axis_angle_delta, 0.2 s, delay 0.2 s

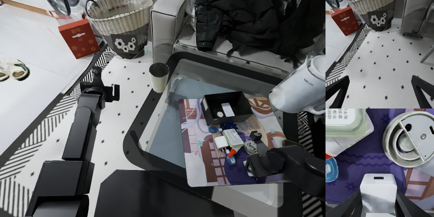R 299 -319 17, -1 0 -100, 18 -98 0, 44. L 611 279 72, 83 11 -54, 3 -99 -15, 99. Base. Camera 216 23 581, 50 0 -87, 2 -100 2

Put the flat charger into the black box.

right position: 1.4 1.1 4.7; rotation: -0.24 0.97 0.07 2.6; gripper: 3.2
base: 0.0 0.0 0.0
